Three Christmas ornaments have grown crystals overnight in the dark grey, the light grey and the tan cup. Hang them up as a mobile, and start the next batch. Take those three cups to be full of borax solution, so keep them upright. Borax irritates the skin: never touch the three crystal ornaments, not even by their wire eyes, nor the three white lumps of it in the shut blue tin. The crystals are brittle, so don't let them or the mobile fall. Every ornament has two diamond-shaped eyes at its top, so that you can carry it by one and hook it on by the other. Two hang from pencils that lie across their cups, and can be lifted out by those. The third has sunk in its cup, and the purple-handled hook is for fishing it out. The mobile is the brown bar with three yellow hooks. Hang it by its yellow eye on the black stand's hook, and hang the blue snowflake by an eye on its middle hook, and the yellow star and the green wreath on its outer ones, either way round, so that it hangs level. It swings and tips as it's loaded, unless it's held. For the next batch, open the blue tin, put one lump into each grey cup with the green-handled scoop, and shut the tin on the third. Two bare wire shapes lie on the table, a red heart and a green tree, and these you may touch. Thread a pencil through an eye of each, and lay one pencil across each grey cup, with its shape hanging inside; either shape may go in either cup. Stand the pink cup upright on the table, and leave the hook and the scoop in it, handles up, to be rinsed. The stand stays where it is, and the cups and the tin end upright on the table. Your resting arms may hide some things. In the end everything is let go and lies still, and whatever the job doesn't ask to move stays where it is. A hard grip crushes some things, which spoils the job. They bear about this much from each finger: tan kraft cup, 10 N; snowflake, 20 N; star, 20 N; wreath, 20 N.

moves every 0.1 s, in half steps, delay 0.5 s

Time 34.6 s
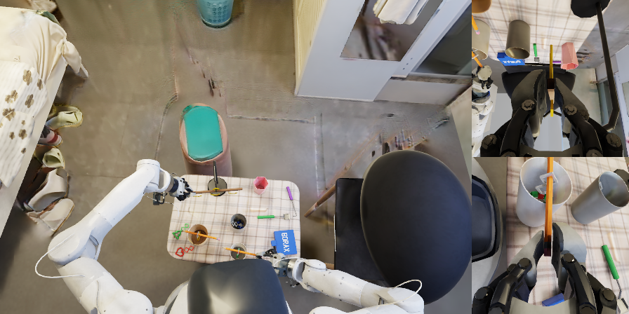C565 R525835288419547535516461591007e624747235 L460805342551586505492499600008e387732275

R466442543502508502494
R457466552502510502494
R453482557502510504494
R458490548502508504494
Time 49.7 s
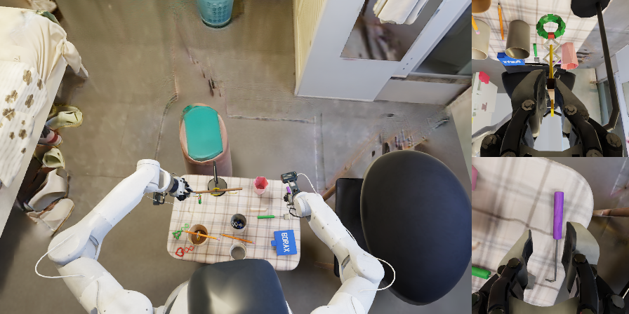C565 R570850359489587548596498527034e603760263 L460805342551586505492499600008e387732275

hold
hold
R499512506
R499524512498498500500
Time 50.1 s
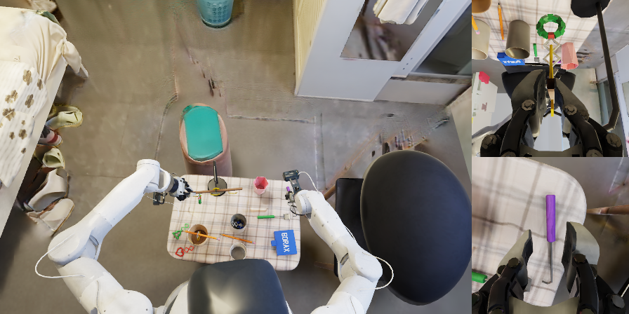C565 R571851361490588547597498524034e602760264 L460805342551586505492499600008e387732275

R499530514
R501528512
R501526510500498498500
R501522508
R503516506
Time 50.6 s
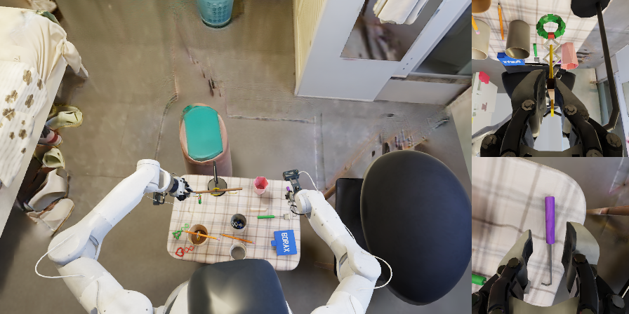C565 R571852362490588547597498524034e600760265 L460805342551586505492499600008e387732275

R501514506
R499514508
R499514506
R501512506
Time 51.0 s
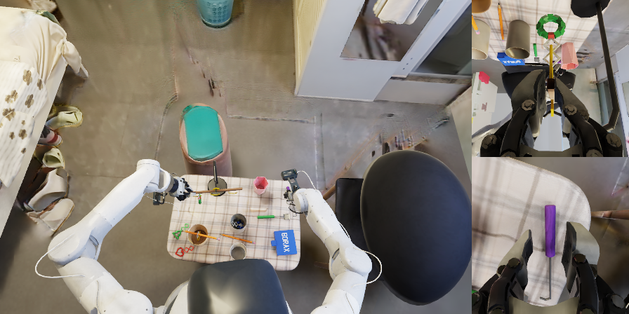C565 R571857364489588546597498526034e595762268 L460805342551586505492499600008e387732275

R502508504500500500467
R500502502500500500467
R502500500500500500479
R500500500500498500489
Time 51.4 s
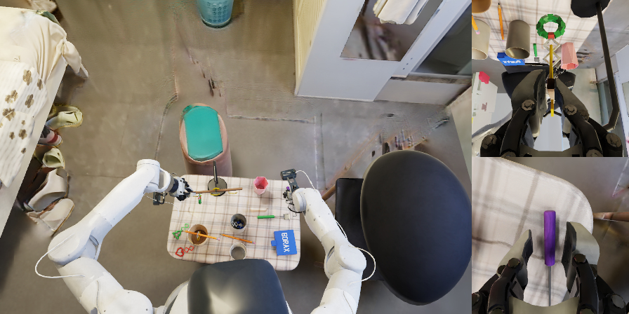C565 R570860365489588546597498526034e591763270 L460805342551586505492499600008e387732275

R500500500500500500489
R502500500500500500489
hold
hold
